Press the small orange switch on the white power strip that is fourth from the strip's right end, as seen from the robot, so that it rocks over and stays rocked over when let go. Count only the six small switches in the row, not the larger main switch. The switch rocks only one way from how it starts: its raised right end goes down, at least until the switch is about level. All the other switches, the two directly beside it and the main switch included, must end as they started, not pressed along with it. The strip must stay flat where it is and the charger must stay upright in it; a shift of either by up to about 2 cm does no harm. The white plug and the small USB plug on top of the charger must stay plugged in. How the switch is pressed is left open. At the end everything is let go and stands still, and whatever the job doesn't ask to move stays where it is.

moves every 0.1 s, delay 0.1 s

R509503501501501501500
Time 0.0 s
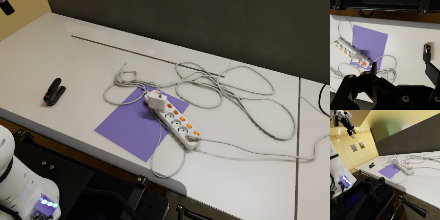C550 R402566377522597496409522534088e385505261

R518505501501502502500
R534511502503504504500
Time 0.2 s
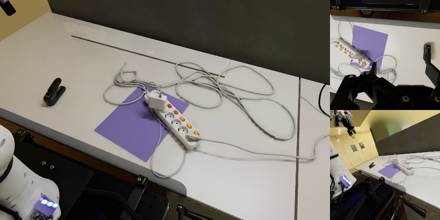C550 R404566377521598496409521535088e385505261

R543514502504504505500
R554520502505505506486
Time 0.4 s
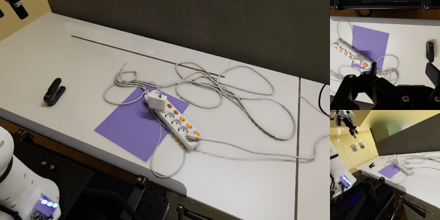C550 R408568378519598497409519538088e385505261

R558524501505506506486
R560527502505507507474
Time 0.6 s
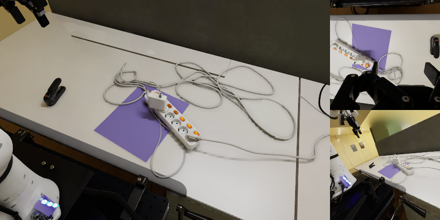C550 R419572378515599500410513542085e385505261

R559528502504506507484
R558528502504506507470
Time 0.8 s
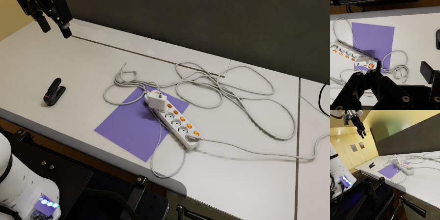C550 R434579378508600503413506549068e386503264

R557529502505506507481
R556531502505506507473
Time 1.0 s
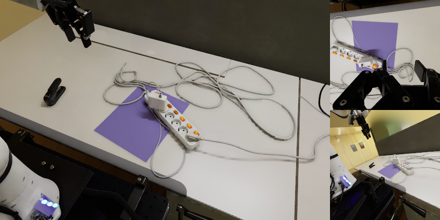C550 R447584378503600506415500553050e389500269

R556533502505507507484
R555534503505507507470
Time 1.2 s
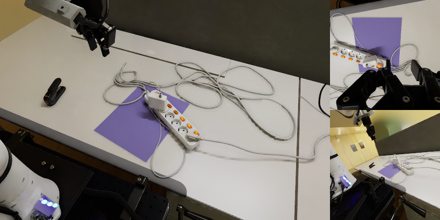C550 R455589378500600509417495556043e392498274

R554534503505506507480
R552536503505506507476
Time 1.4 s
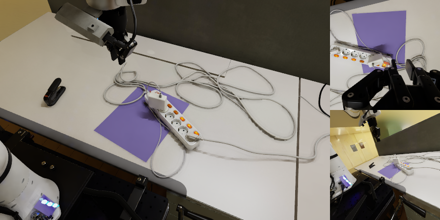C550 R470599378494599513422487561019e400494284

R552537503505507507486
R551540503505507507487
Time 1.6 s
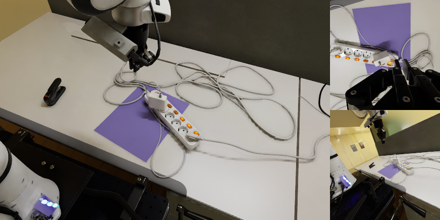C550 R480606378490598517426481565008e407493292

R550540504506506507500
R547543507506506507500
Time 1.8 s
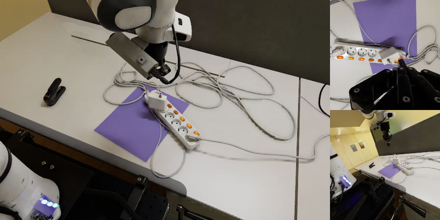C550 R491615378486597521431476568000e416494303

R546545507505506507500
R542549508505506507500
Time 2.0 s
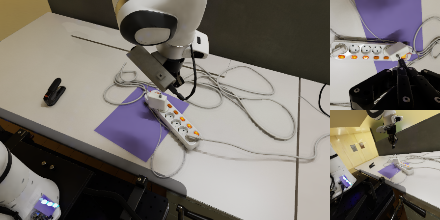C550 R500624379482595525435470570000e424497314

R539550509506506508500
R529548511505505506500
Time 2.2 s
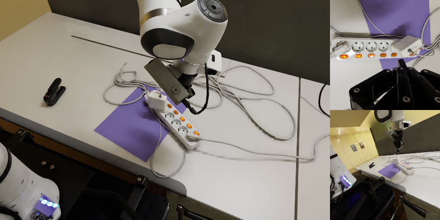C550 R508635380479593529441464572000e433502325

R523547513504504505500
R510538514502502502500
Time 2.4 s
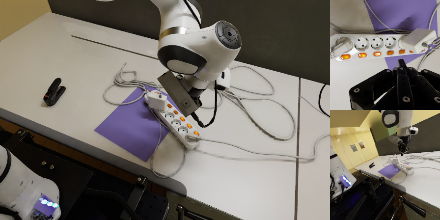C550 R514645381476591532445460573000e441509333

R505533512
R501520509
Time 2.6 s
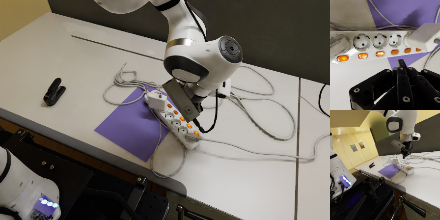C550 R516653384474591533446458573000e446514337

R499513508
R501505503
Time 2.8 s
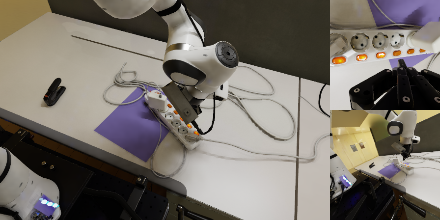C550 R515657385475591533446458573000e448517339

R501502501
hold
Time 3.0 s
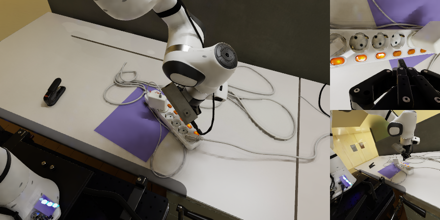C550 R515658386475591533446458573000e448517339

hold
hold
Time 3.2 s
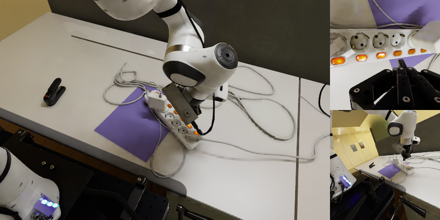C550 R516658386475591534446458573000e448517339

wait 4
R498502501
R497504502
R496505503
R496505502
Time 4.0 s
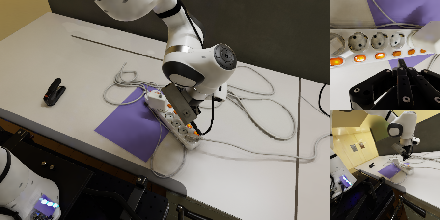C550 R515659386475591534446458573000e448518339

R496505502
R497505502
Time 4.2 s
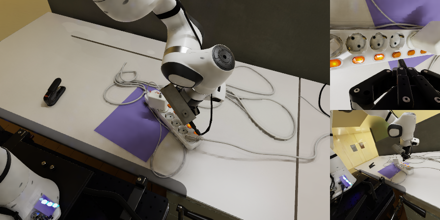C550 R514660387475591534446458573000e448518340

R497506503
R497505503
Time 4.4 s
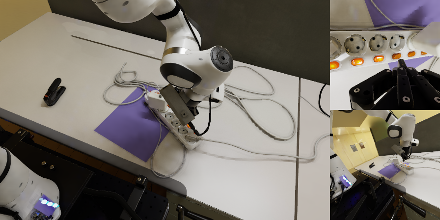C550 R514661387475591534446458573000e449519340

R497505502
R497505502
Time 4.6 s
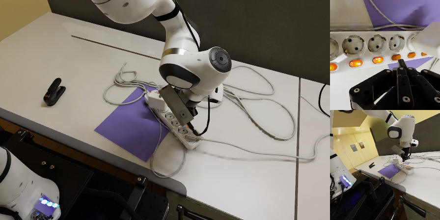C550 R513662388475591534446458573000e449519341

R497506502
R497506502
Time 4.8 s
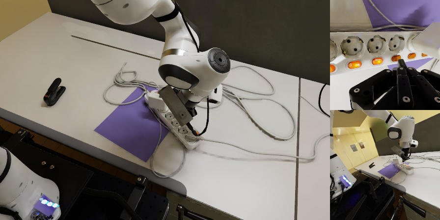C550 R512663388475591534446458573000e449520341

R498506501
R499506501
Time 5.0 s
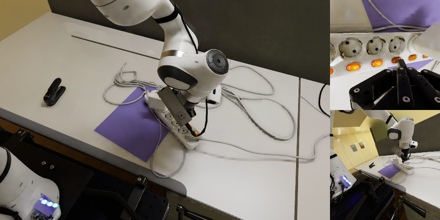C550 R512665389475591534446458573000e449520342

R499506501
R500505501
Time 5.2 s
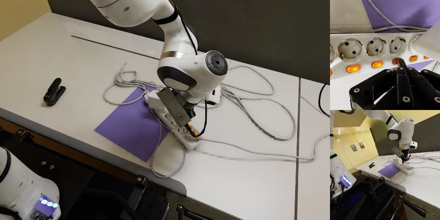C550 R512666389475591534446458573000e450521342

R501503500
R501503499
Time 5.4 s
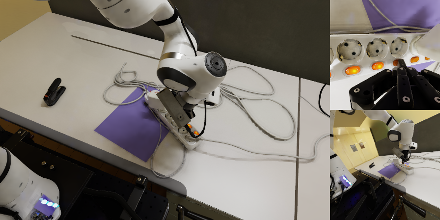C550 R511667389475591534446458573000e450521343

R500504499
R500505499
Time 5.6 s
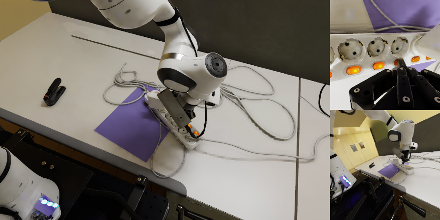C550 R512667389475591534446458573000e450522343

R500505499
R500505500
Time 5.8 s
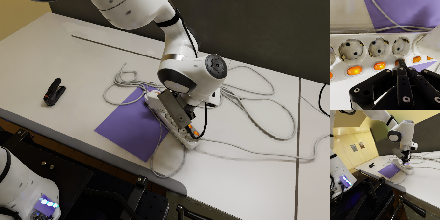C550 R512668389475591534446458573000e450522343

R500507499
R500500500
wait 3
R501490498
R502480496
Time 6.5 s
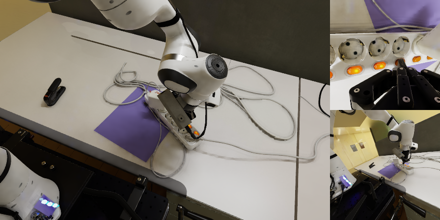C550 R512668389475591534446458573000e450522342

R506461490501500500539
R508451484501500501539
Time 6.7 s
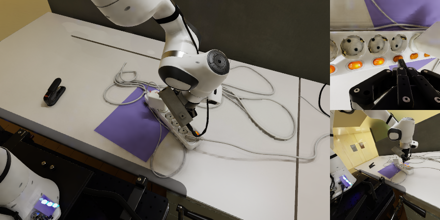C550 R513663388475591534446458573002e449519340

R509454482500500501540
R509462483499500501540
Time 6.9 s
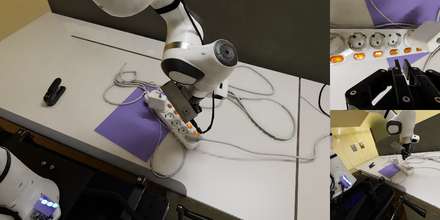C550 R516652385475590535446457573018e446514336

R506477488499500500540
R504484491500500500540
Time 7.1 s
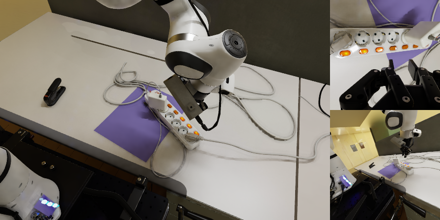C550 R518646382475591534446458573038e445511333

R501492495500500501540
R499497498500500501536
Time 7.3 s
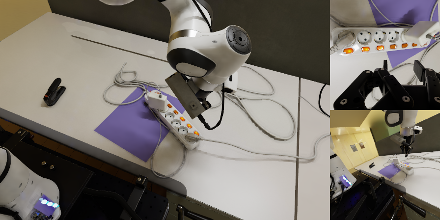C550 R519643381475591535446458573057e444510331

R499499500500500500526
R499500500500500500517
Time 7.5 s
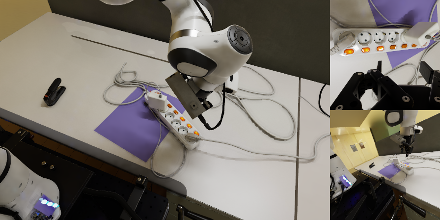C550 R518643380475590534447457573071e444510331

R499500500500500500507
hold
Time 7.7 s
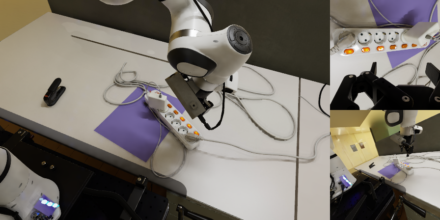C550 R518643380475591534446458573088e444510331

hold
hold
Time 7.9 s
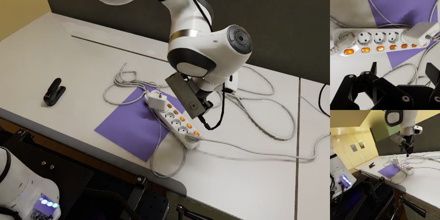C550 R518643380475591534446458573088e444510331

hold
hold
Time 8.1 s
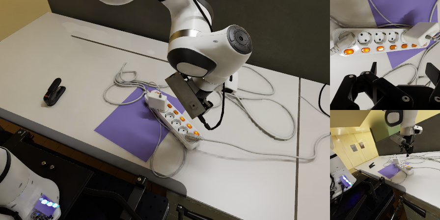C550 R518643380475591534446458573088e444510331

hold
hold
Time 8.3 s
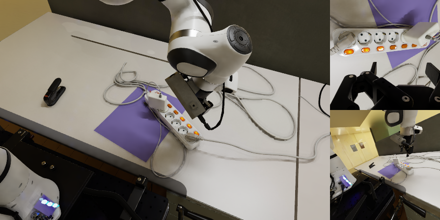C550 R518643380475591534446458573088e444510331

hold
hold
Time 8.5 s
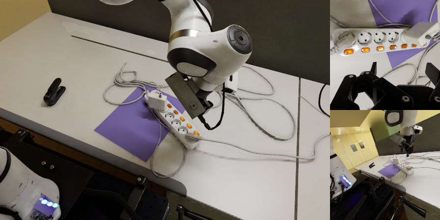C550 R518643380475591534446457573088e444510331

hold
hold
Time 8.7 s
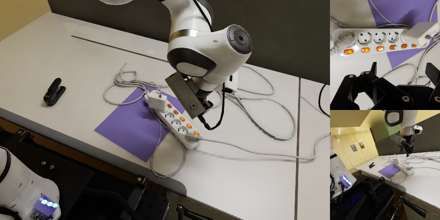C550 R518643380475591534446457573088e444510331

hold
hold
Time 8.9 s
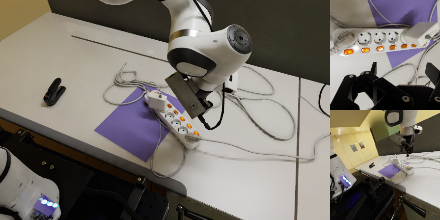C550 R518643380475590534446457573088e444510331

done
